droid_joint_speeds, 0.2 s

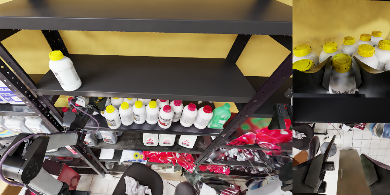R joints -36 98 124 -93 -16 -33, 275 -563 195, 46 1 -89, 1 -100 -1, 87. L joints -8 96 39 78 15 -5, 454 289 149, 86 -38 34, -40 -92 0, 47. Camera -49 9 703, 68 3 -74, 5 -100 0

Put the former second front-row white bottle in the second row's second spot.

[0.00, 0.00, 0.00, 0.00, 0.00, 0.00, 0.00, 0.00, -0.01, 0.00, 0.00, 0.00, 0.00, 0.97]
